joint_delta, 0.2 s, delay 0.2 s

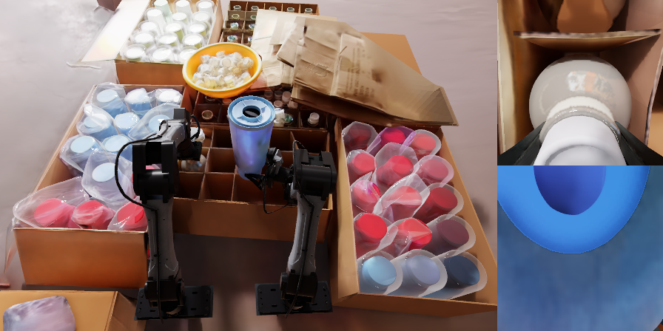R joints -10 139 53 77 -76 -4, 431 -73 328, 40 91 -4, 91 -40 -8, 91. L joints 1 138 106 -44 2 7, 515 166 274, 24 -3 -97, -11 -99 0, 48. Camera -108 -28 1127, 56 -3 -83, -4 -100 1

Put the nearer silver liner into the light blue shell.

R361431504473487488459 L496444707274499502458
